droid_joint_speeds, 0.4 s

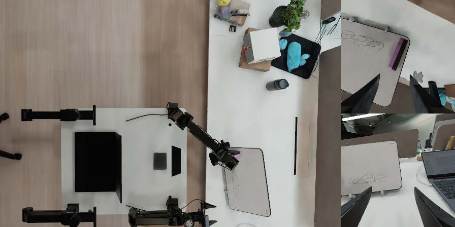R joints 1 2 1 -4 -3 5, 245 -287 161, 99 8 -10, 7 -99 -11, 89. L joints -41 97 95 -64 -11 122, 323 78 206, 40 -12 -91, -29 92 -25, 63. Camera -38 358 1996, 1 -3 -100, 100 0 1

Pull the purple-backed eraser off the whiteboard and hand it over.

[0.00, 0.00, 0.00, 0.00, 0.00, 0.00, 0.00, -0.12, 0.30, 0.38, -0.27, -0.20, 0.20, 0.30]
